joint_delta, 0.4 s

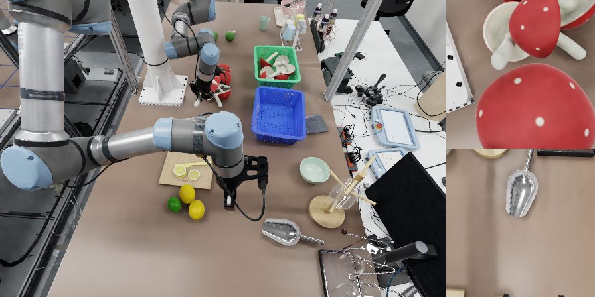R joints 101 -96 110 -107 131 -8, 434 -835 332, 10 -6 -99, -1 -100 5, 52. L joints -15 -170 -62 -73 -112 -144, 249 -210 138, -24 12 -96, 89 -36 -26, 19. Camera 420 -1130 1011, -3 57 -82, 100 6 1

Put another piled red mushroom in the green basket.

R500500500500500500499 L412510300685450592481
